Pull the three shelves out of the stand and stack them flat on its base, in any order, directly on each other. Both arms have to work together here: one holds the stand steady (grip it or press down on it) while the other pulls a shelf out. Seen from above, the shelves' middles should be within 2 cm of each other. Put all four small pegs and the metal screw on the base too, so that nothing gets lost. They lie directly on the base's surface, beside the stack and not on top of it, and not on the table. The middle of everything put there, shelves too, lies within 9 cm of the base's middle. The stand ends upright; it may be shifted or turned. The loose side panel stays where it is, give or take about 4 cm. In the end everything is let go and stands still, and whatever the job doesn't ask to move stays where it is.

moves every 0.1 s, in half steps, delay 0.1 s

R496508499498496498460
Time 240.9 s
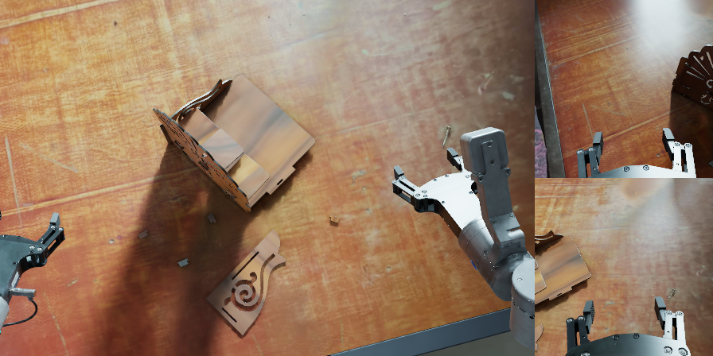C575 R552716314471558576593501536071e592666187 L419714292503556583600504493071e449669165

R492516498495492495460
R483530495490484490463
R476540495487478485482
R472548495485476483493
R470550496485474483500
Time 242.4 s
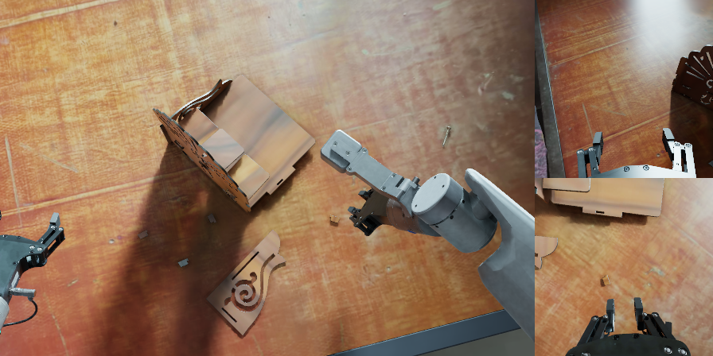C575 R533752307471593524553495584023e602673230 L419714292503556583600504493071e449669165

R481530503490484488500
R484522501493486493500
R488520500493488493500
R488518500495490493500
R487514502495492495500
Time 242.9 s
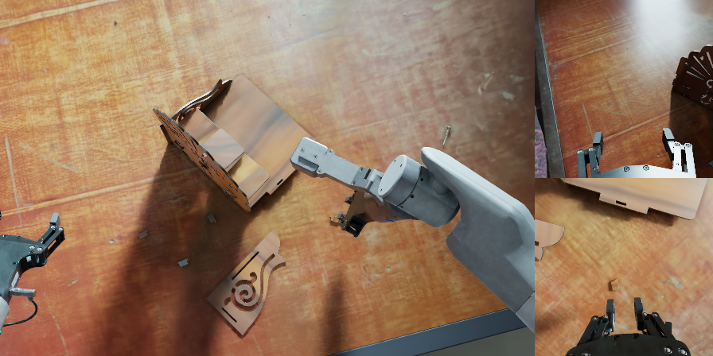C575 R530759306478597513541498591023e598672243 L419714292503556583600504493071e449669165

R490514500495492495500
R493508503498494498500
R494506501498496498500
R494510497497494495500
R492512498497494495500
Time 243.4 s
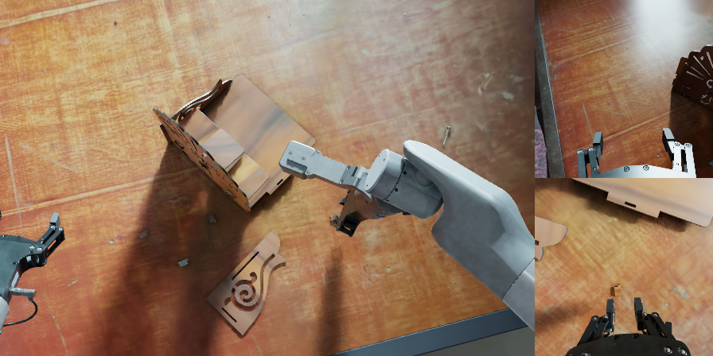C575 R528762306481598508536499593023e596672247 L419714292503556583600504493071e449669165

R494506501
R496500501
hold
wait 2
R496506499
R494512497
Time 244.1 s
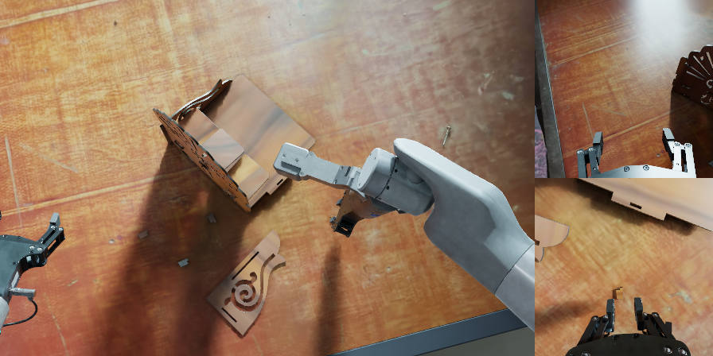C575 R527764306482598507534500594023e594672249 L419714292503556583600504493071e449669165

R494520497
R495522495
R497518495
R497516495
R499516496
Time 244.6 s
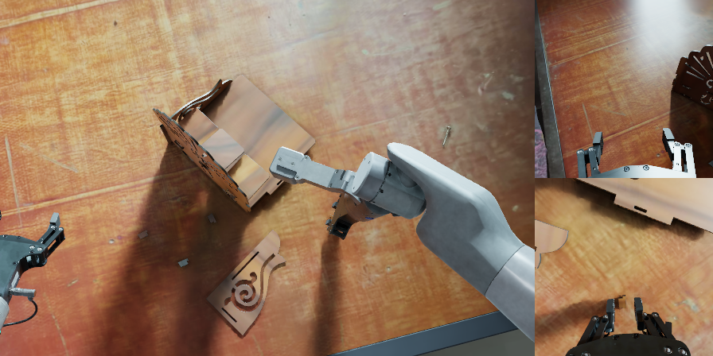C575 R526767306482598507534499594023e591673249 L419714292503556583600504493071e449669165

R498512498
R498512498
R498512498
R500510498
R500508498
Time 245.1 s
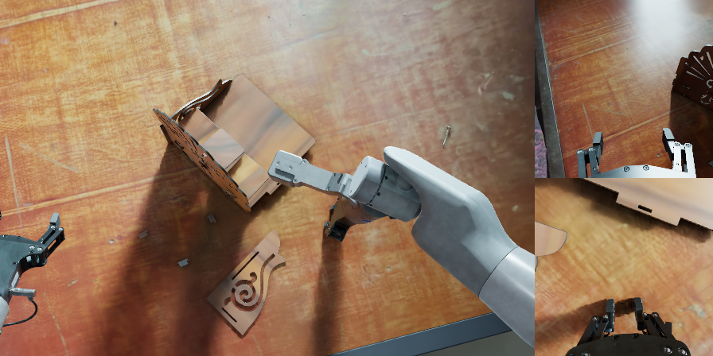C575 R526770305482598507534500594023e590674249 L419714292503556583600504493071e449669165

R500506498
R500504498
R500504498
R500504498
R502504498
R502504498
R502504498
R502504498
R502504498
R502504498
R502504498498500500494
R502506498498500500494
R502506498500500500489
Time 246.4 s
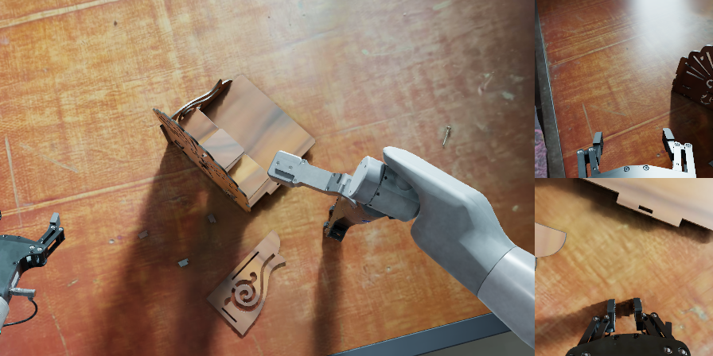C575 R525771306482598507534500594018e589674249 L419714292503556583600504493071e449669165

R503504496500500500490
R501504494500500500492
R501502496500500500494
R500500498500500500495
R500500498500500500495
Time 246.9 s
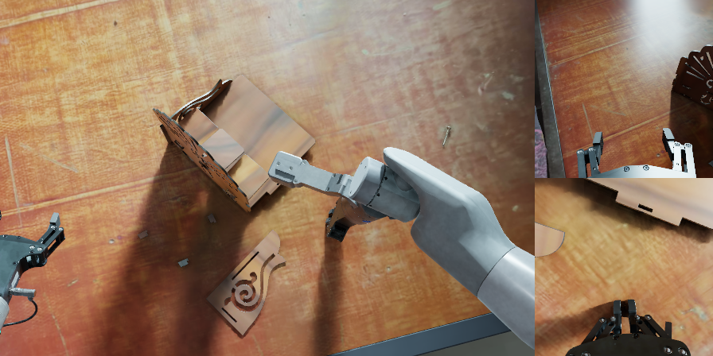C575 R526771305482598507534500594008e590674249 L419714292503556583600504493071e449669165

R500484498500500500495
R502468498498500500504
R502456498
R502452500
R500470502
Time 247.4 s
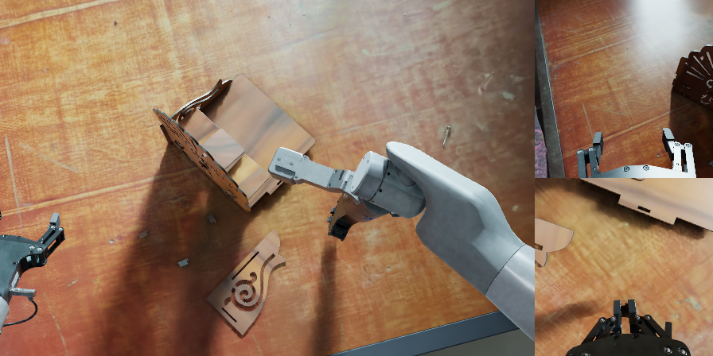C575 R526765305482598506534501594008e592673249 L419714292503556583600504493071e449669165

R502490502
hold
hold
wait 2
R492500511504504503500
R486500522505508505500
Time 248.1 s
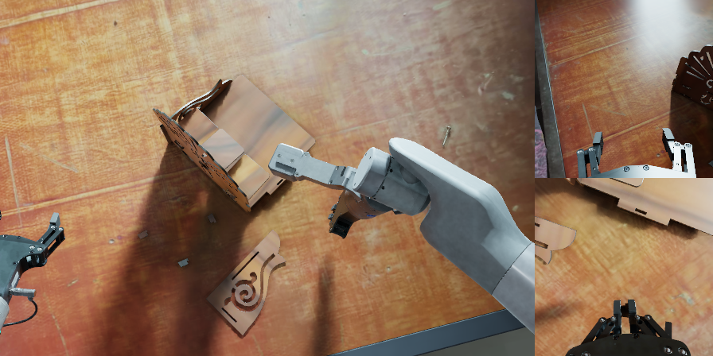C575 R526762306482598507534500594008e593672249 L419714292503556583600504493071e449669165

R472502539506516511500
R465502554509522516500
R475502536506514511500
R475504534504514511500
R470504551508520514500
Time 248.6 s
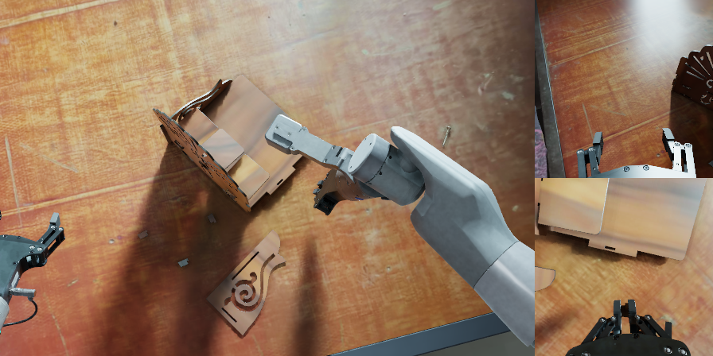C575 R519762316474595516546498589008e587675248 L419714292503556583600504493071e449669165

R468500549508520512500
R468500549508520514500
R462500558511522516500
R470500549510518512500
R469500547508518514500
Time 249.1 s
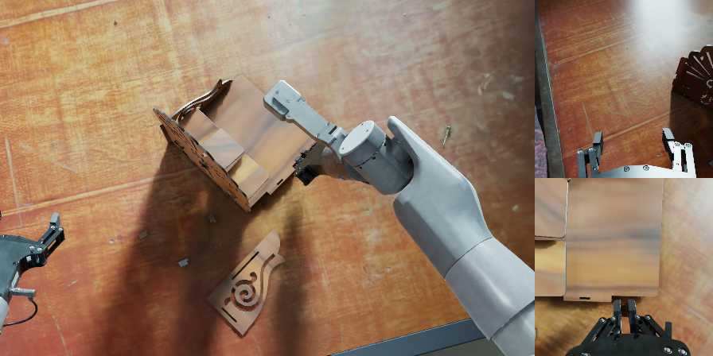C575 R511762329467590529561497579008e576676248 L419714292503556583600504493071e449669165

R468502553508520514500
R468500549508518514500
R474502540506514511500
R481506533505512507500
R483506525505510507500
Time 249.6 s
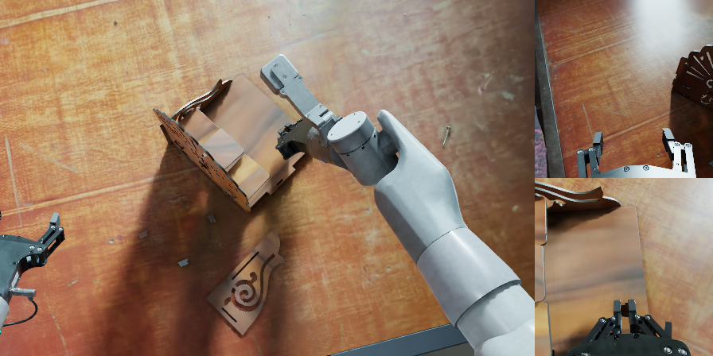C575 R505762341463584540572499569008e567676250 L419714292503556583600504493071e449669165

R484504519503508507500e494492519
R491504513502506502500e504492519
R500508512
R498512508502502500500
R497514506
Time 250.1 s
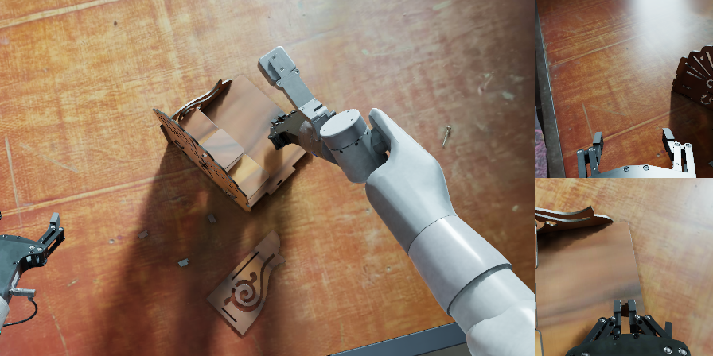C575 R502764345463582544576499565008e565674254 L419714292503556583600504493071e449669165

R495510503502502502500
R497510504
R498512500
R498506500e504496511
Re506496509
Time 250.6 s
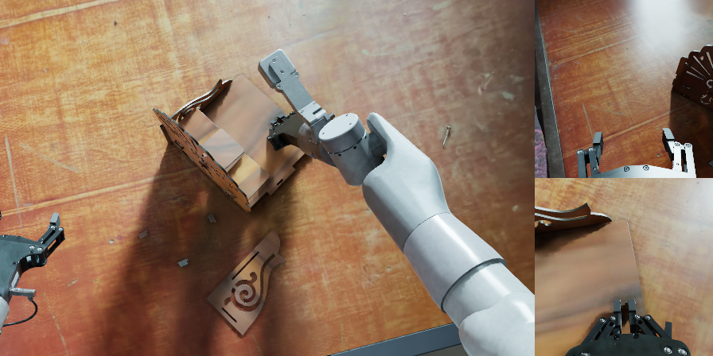C575 R501766346462581545576500565008e563673255 L419714292503556583600504493071e449669165

R504500503
hold
hold
R502500500500500500517 L506500501494498499473
R502500500500500500517 L510502502490496498473
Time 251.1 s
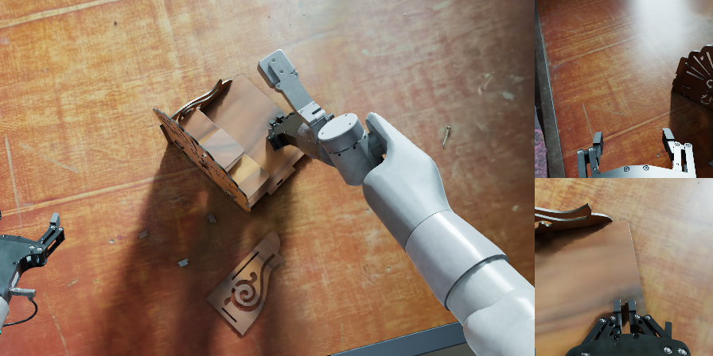C575 R501766346462581545576500565011e565673256 L419715291503558582600503494063e449669167

R500488500500500500512 L521498508482492499482
R500478498 L529498510472488497500
R509472487505496497500 L536492515470488496500
R518472479509492494500 L535492517468488496500
R529482465518486489500e568514464 L537494519469488494500
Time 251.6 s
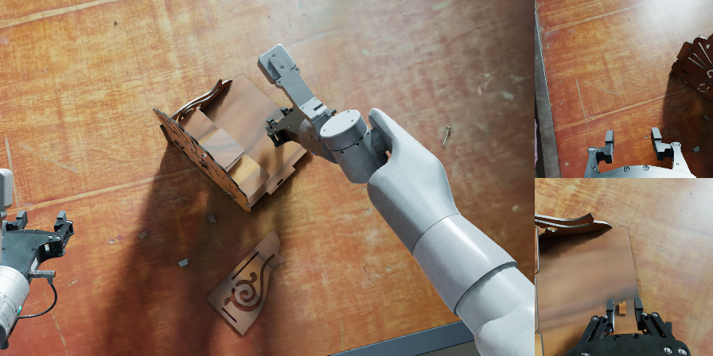C575 R502761346462580546575497566023e568674254 L425716292498575566600501503045e449672172

R539490457523480486500e579512460 L537496519482490497500
R528504463512486488500 L522494510482492499500
R508504481 L511496504486496497500e341442510
R514496478511490494500 L515494505470490496500e300432547
R532494461523482488500 L521504498454486497500e306436589
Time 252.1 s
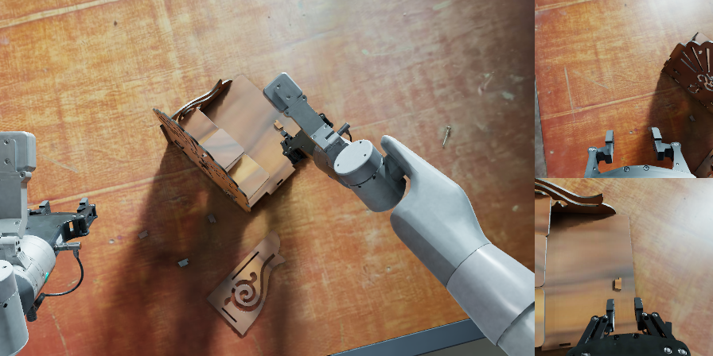C575 R508757340463576553567482572023e581676247 L431715296497581559600497509045e446675183

R547502446526478483500 L533514486440480497500e338446624
R543500443526478483500 L541518475427478496500e307404659
R541498447525478484500 L560516473431472499500e288362681
R541498445523478484500 L566516466432464503500e288324706
R540498451521480484500 L560526444439454509500e318312706
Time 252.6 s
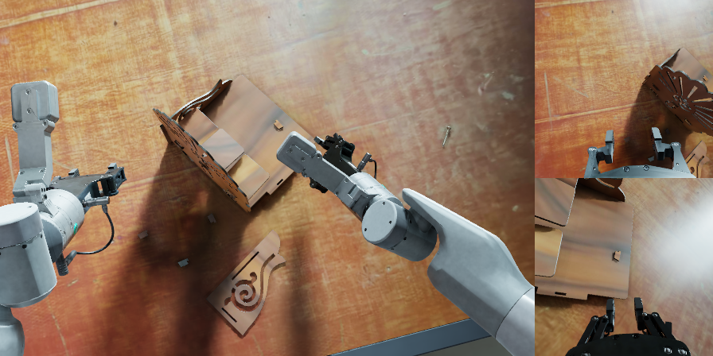C575 R518755330462567564548456575023e595675238 L444710308502584555598488514045e425668197

R535498456519482487500 L537536426446444518500e360306699
R525498464516486491500 L503538419457444524500e407322676
R527500464516486489500 L498534435471442525500e452334674
R528498461519484487500 L507520463489446524500e497346677
R529500463514486489500 L516508489502458523500e528372660
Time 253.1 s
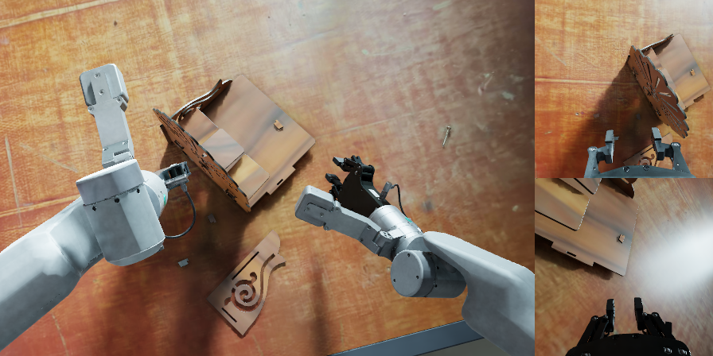C575 R526753321460559570531437571023e606671233 L462712304491592538592493540045e408644230

R528500463514486489500 L531504508510466520500e563398650
R529496465518484489500 L548502525515474515500
R528500463516486491500 L554506525515482509500
R530500461516486489500 L557510523515482507500
R530496459519482487500 L561514522515480507500
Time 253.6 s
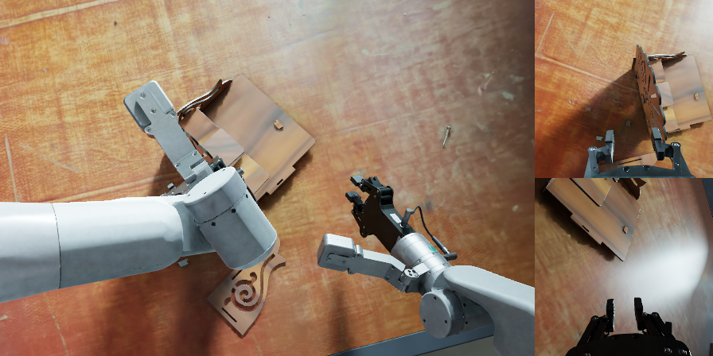C575 R533752313456551573516424563023e614666230 L473715306470587540577497564045e423626261

R527500466514486489500 L552510518511486506500
R531500463517486487500 L536506515507490505500
R537496454523480486500 L528506513507488505500
R544500449523480484500 L519502510506494503500
R539500455519482485500 L507500503
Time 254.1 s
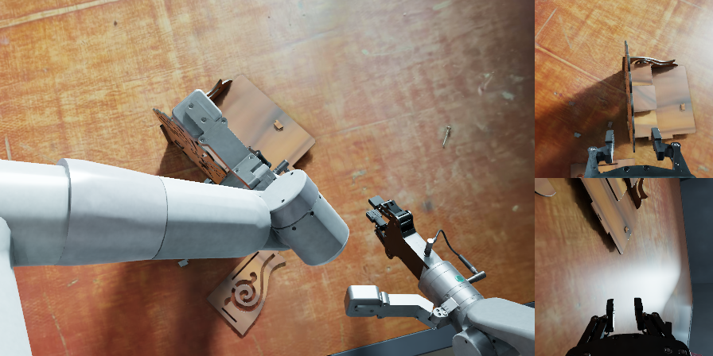C575 R540749305449542575498412548023e620661228 L484718310462582542569495572045e443624272

R527502464514486489500
R526502472512490490500
R521502476510492492500
R518502479507492493500
R516502483507494493500
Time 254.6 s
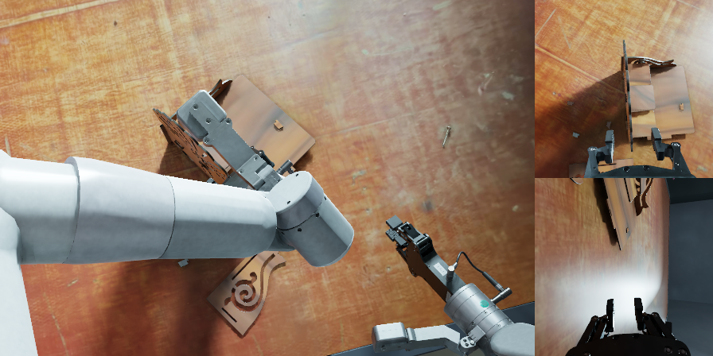C575 R546748298445537575486407535023e624657227 L484718310461582543569494573045e444623272

R513502484507494495500
R509502487503496496500
R510502488503496496500
R509500487505496497500
R511502486505496495500
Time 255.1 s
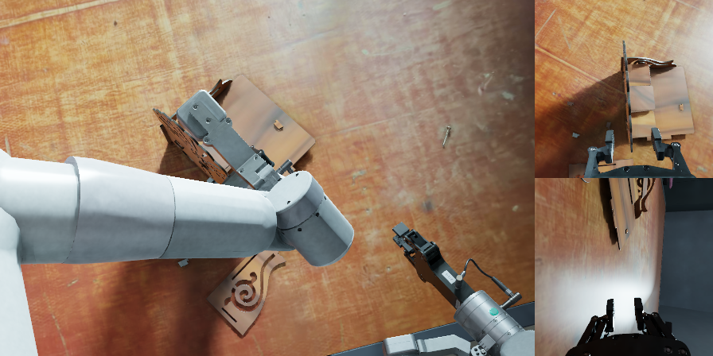C575 R549748295442535574481406529023e625656227 L484718310461582543569494573045e444623272

R508502489
R505504493
R503502494
R503502496
R501502496
R501502496
R501502496
R501502496
R501502496
hold
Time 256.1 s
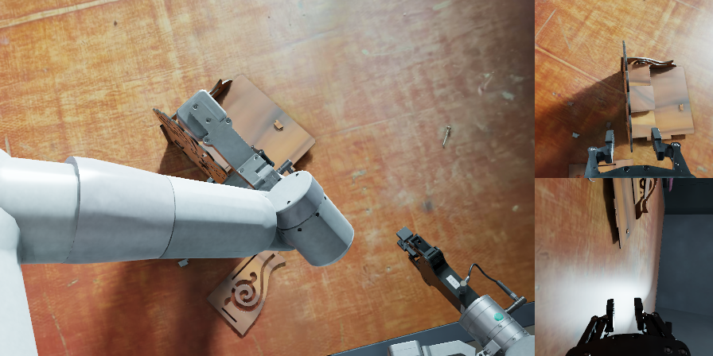C575 R550748294442534574479406527023e626656227 L484718310461582543569494573045e444623272

hold
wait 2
L490516510500500500492
L482534519500500500492
L474546517498500500484e477550479
L474546517498500500484e476556475
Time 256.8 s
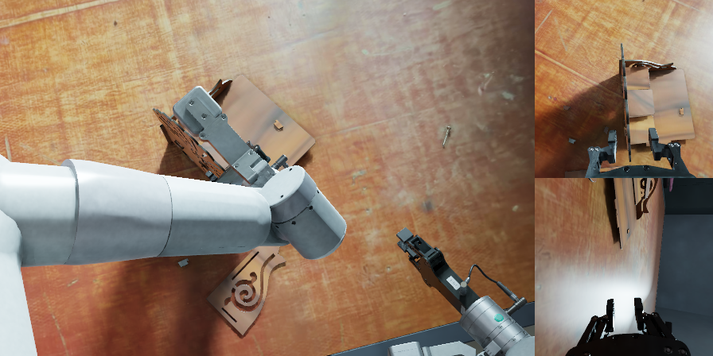C575 R550748294442535574479406527023e626656227 L482721313462581544569493572037e443626271

L483530505496496499484
L496512499498498500484
L500502498500500500486
L500502498500500500488
L500502498500500500491
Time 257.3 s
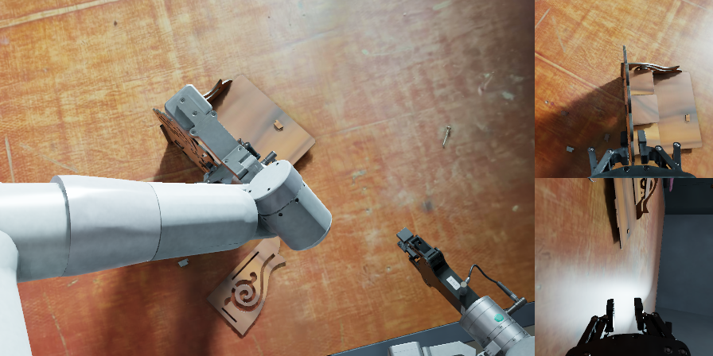C575 R550748294442535574479406527023e626656227 L479726315461582543568494573009e441632269

L500502498500500500494
hold
L500500498
L500498498
L500494498500502500498
L502490498500508500497
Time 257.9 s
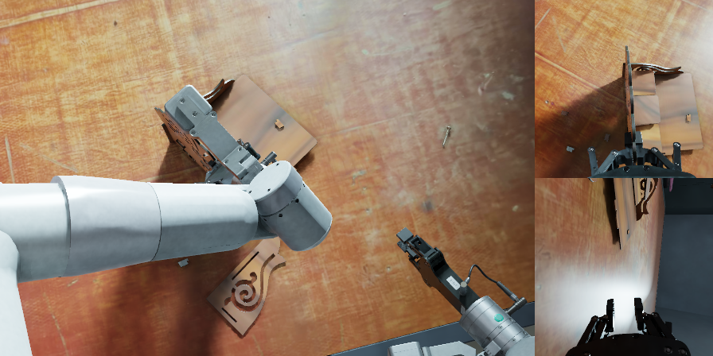C575 R550748294442535574479406527023e626656227 L479726315462582543568494573003e440632268

L502488500500514500497
L502490502500520500497e473496491
L502492502500526500497e470494488
L502494498500528500497
L502494498500530500498
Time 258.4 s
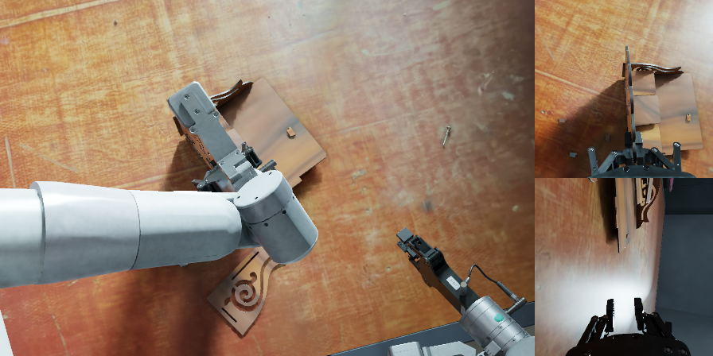C575 R550748294442535574479406527023e626656227 L480724314469582548580494560003e435630267

L502494502500532500498
L502494500500532500498
L504494503500530500497
L505494505500530500497
L509494508502532500497
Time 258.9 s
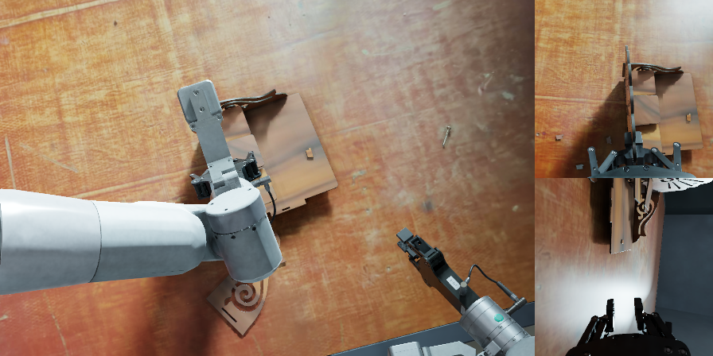C575 R550748294442535574479406527023e626656227 L482724314484582555593494535003e428626265

L509496508502532500498e472492485
L509496508500530500498e472494485
L509498508500528500498
L513496509500530500497
L510496510500532500498
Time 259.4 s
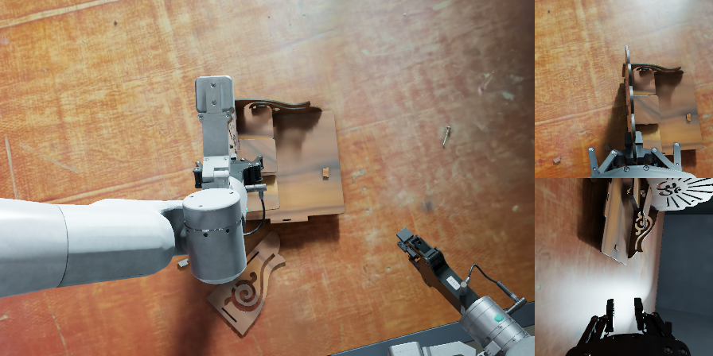C575 R550748294442535574479406527023e626656227 L485724316501582557600494507003e423623262

L512496512502530500497
L511496516502530500498e486494489
L515496517502530500497e486496489
L515496517500528500497
L520496514500530500497
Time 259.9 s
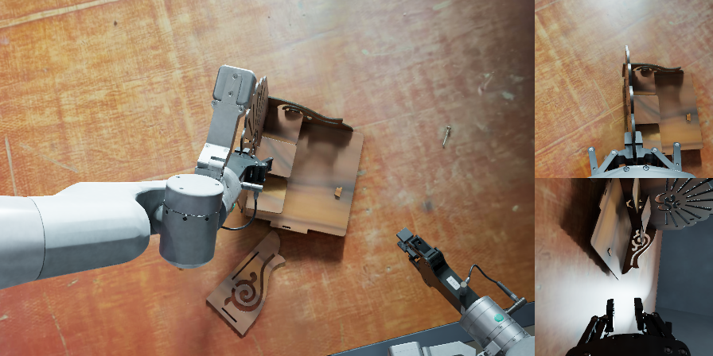C575 R550748294442535574479406527023e625656227 L490724318517582554597494478003e420620261

L517494519502530500497
R495502505 L521496518502530500497e498498500
R490502510502500500500 L523496517502530502498e500504500
R482504521504500503500 L528498515500530500497
R474506530 L530500516500530500498
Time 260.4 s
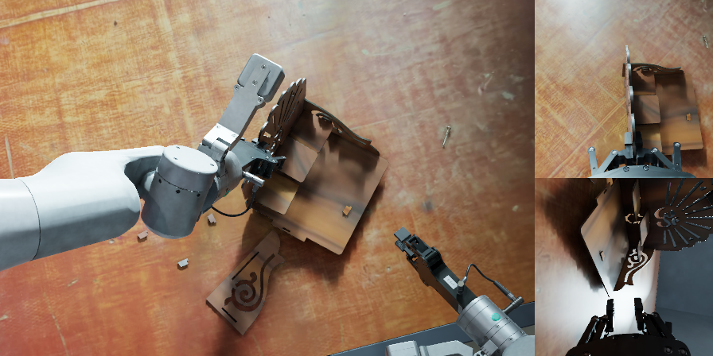C575 R549749295442534574479406527023e624657227 L496724321532582548587494452003e421618261

R464508538504500503500 L529500518502530500497
R461508543506500503500 L529500518502530500497
R458510547505500505500 L530500516500530500497e519508510
R458510547 L529500518500528500498e519512510
R474504530 L518500512500514500497
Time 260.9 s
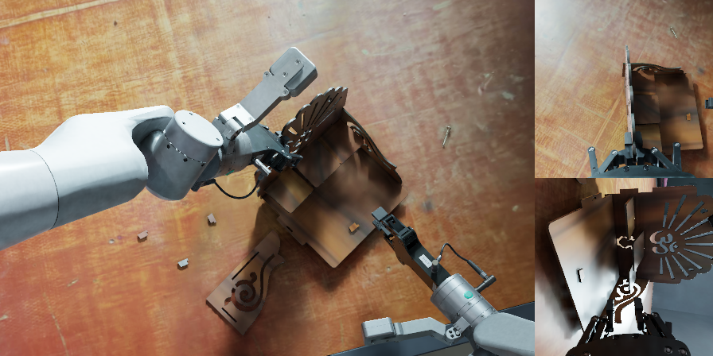C575 R540752303441530575482405524023e617664230 L504724324544582537570494429003e426618265

R477502526504498503500 L513500507500510500498
R477508526 L511502506500510500497
R474504532 L511502506502510500497
R484500519 L507502503
R487500516502500500500 L504502503
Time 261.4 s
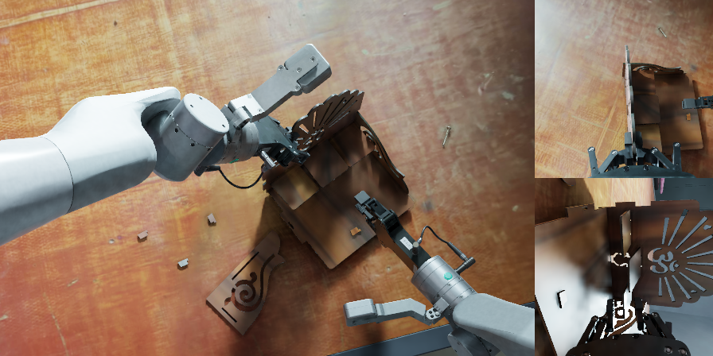C575 R535753310441528575483404522023e611668233 L507725326547582533563495423003e429619266

R487504514 L504502503
R485502515504500503500 L504500501500502500497
R487500514 L502502500e497510495
R489500514 L502502500e495512495
R489500514
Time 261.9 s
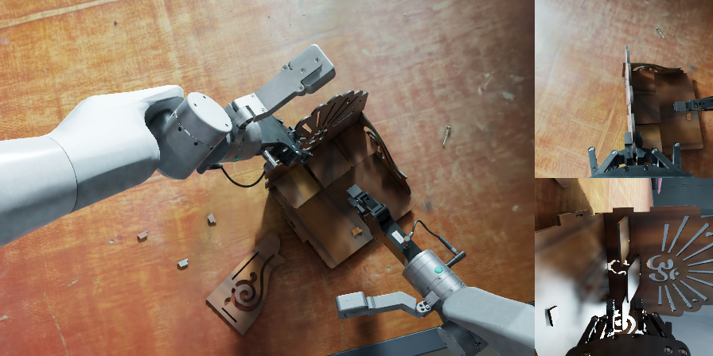C575 R532754312440527576484404521023e608670234 L508725326548582532562495421003e429620267

R490502512 L498502502
R492500511 L498502502
R495498507
R497498506
R497498504
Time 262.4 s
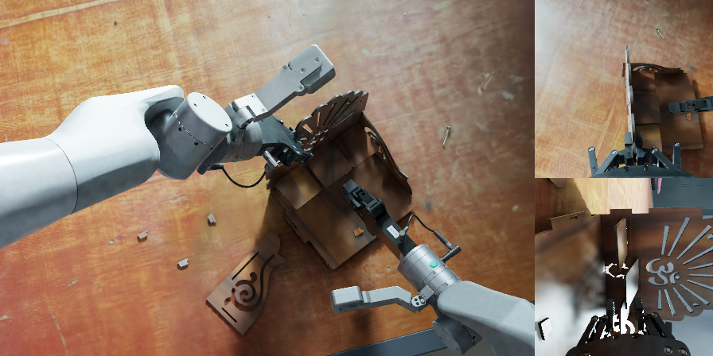C575 R530754314440526576484404521023e606670235 L508726326548582532562494422003e429621266

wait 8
R495502505 L498502500
R490502510
R484504519 L498504498
R484504521502502500500 L496504497
R484504519 L496504497
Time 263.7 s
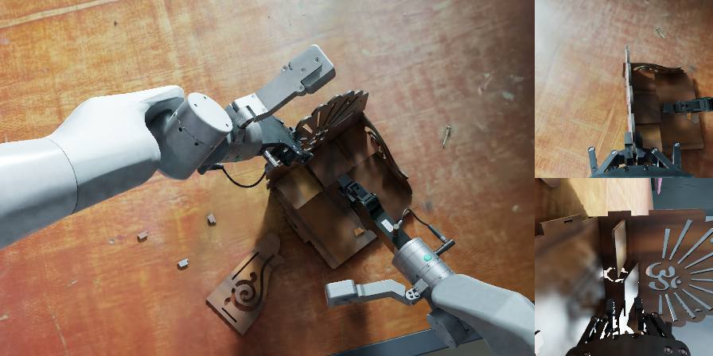C575 R528755317440526576484404521023e604671237 L508726326548582532562495422003e429621266

R487502516 L497506495
R491500515 L497506493
R491502513 L497508493
R492502511 L497508493
R495502507 L497508493
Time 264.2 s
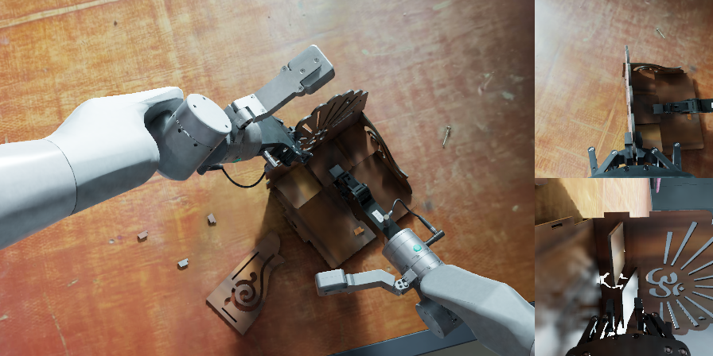C575 R525755320441526576484403520023e600673239 L508726326548582533562495422003e429621266

R495502505 L498510491
R495502507 L496512491
R495500505 L496512489
L496512489
L496512489
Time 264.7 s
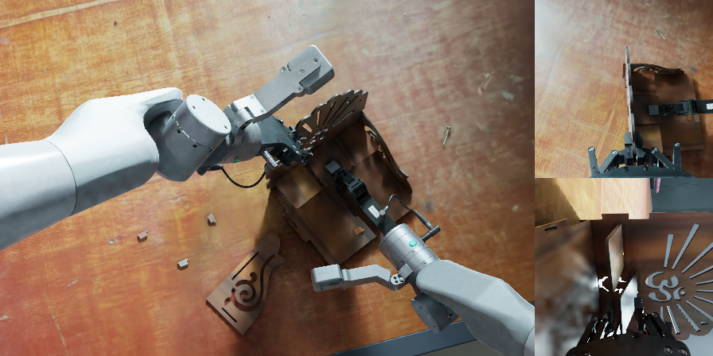C575 R524755322441526576484403520023e599673240 L508726326548581533562495422003e429621266

L496512489
L496512489
L496512489
L496512489
L496512489
L496512489
L496512489
R502500500498500500495 L496512489
R502500500500500500495 L496512489
R502500502500500500492 L496512489
R502500500500502500492 L496512489
R500498500500500502492 L496512489
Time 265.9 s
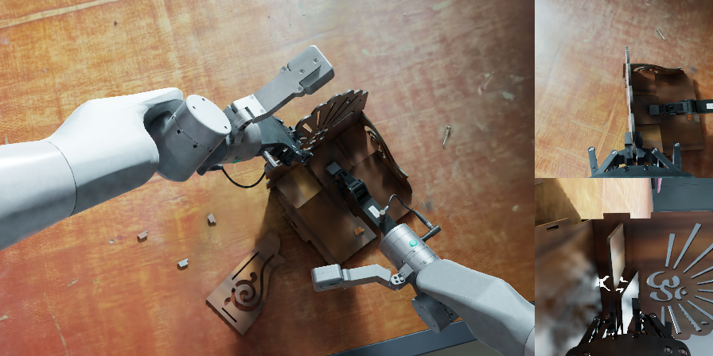C575 R524756322441526576484403520016e599673240 L508726326548581533562495422003e429621266

R498498500500500502494 L496512489
R500500500500500500495 L496512489
R500500500500500500495 L496512489
R500498500500500500495 L496512489
R500498502500500500495 L496512489
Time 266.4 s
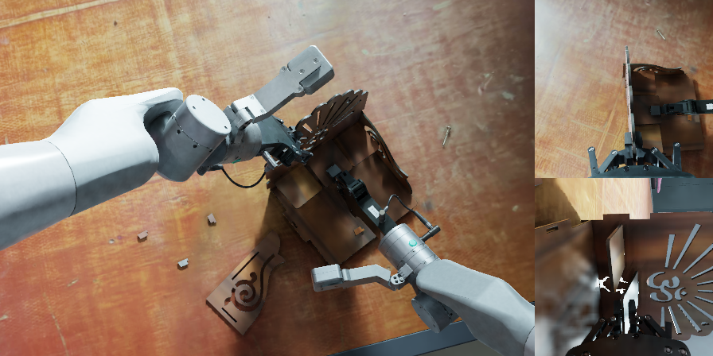C575 R524756322441526576484403521008e599673240 L508726326548581533562495422003e429621266

R500500500500500500495 L496512489
R500500500500500500506 L496512489
L496512489
L496512489
L496512489
L496512489
L496512489
L496512489
R502500500 L496512489
R505500495 L496512489
R508500489 L496512489
R513500484 L496512489
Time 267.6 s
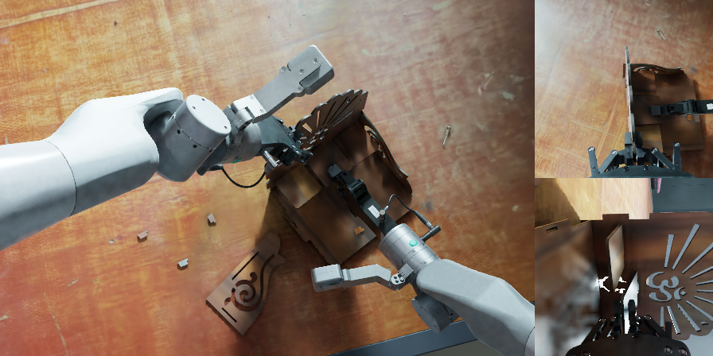C575 R524755322441526576484403520008e599673239 L508726326548581533562495422003e429621266

R516500483 L496512489
R521496474 L496512489
R527490466500502500506 L496512489
R535490456 L496512489
R540494449 L496512489
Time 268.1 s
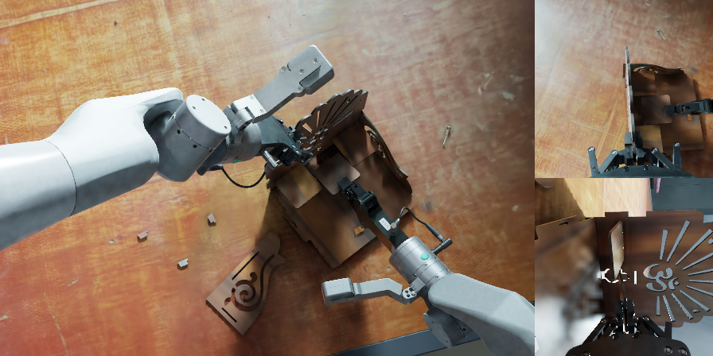C575 R528754316441526576484403520003e605671236 L508726326548581533562495422003e429621266

R548506460494500497506 L496512489
R550518475491500494500 L496512489
R532512490493500495500 L496512489
R524512501493500495500 L496512489
R523514506491500494500 L496512489
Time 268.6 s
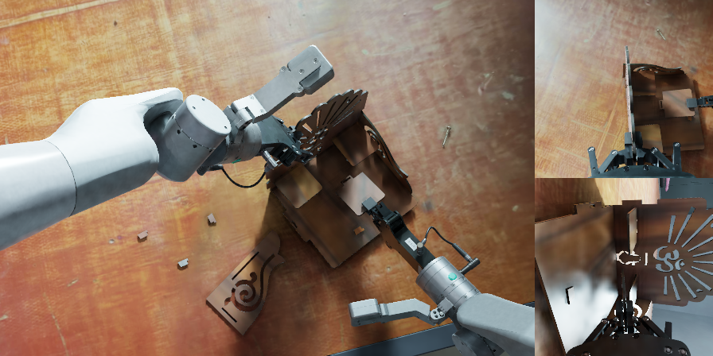C575 R538756309442532575480405525003e612667233 L508726326548581533562495422003e429621266

R527516509493500495500 L496512489
R519508510494500497500 L496512489
R517508509495502495500 L496512489
R511502508 L496512489
R509502506 L496512489
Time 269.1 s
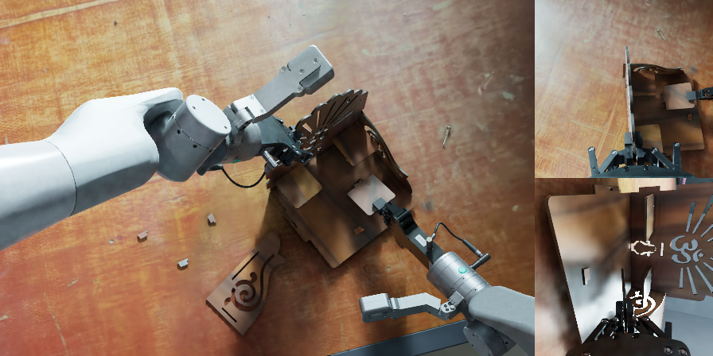C575 R542759310444539573476408531003e614665234 L508726326548581533562495422003e429621266

R511506506498500498500 L496512489
R515508507496500497500 L496512489
R515506509494500497500 L496512489
R511504506 L496512489
R503498505 L496512489
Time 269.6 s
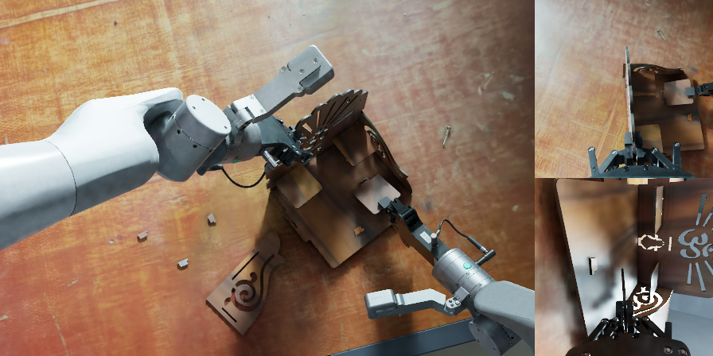C575 R545761311445543572474410534003e615665235 L508726326548581533562495422003e429621266

L496512489
L496512489
L496512489
L496512489
L496512489
L496512489
L496512489
R502500500495500495522 L496512489
R502502500488500490522 L496512489
R502502500481500484516 L496512489
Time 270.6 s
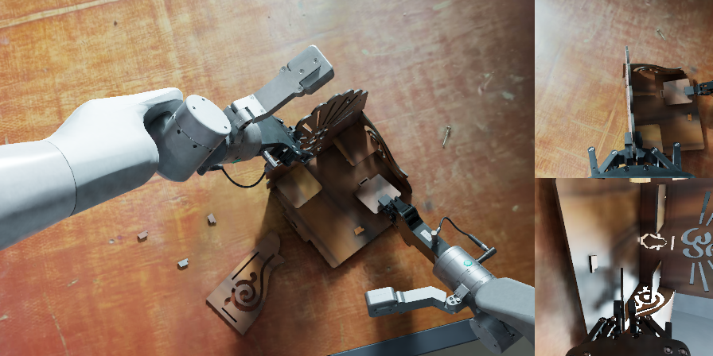C575 R545762311446546570472411537014e616664236 L508726326548581533562495422003e429621266

R500504500473500481500 L496512489
R500500498474498479500 L496512489
R503498496477498481500 L496512489
R508494489488498490500 L496512489
R513488486 L496512489
